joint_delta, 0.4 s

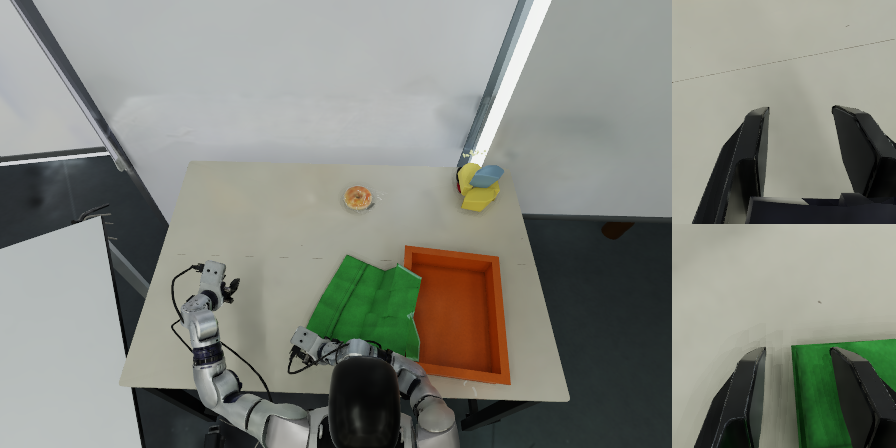R joints -57 0 53 -1 54 65 -22, 234 155 24, 31 64 -70, 91 -41 4, 36. L joints -38 64 16 15 -17 63 -54, 366 348 153, 78 -21 -58, -24 -97 2, 36. Camera -82 47 1122, 55 2 -84, 5 -100 0

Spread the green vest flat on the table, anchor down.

R494507424434574602427499 L500500500500500500500499
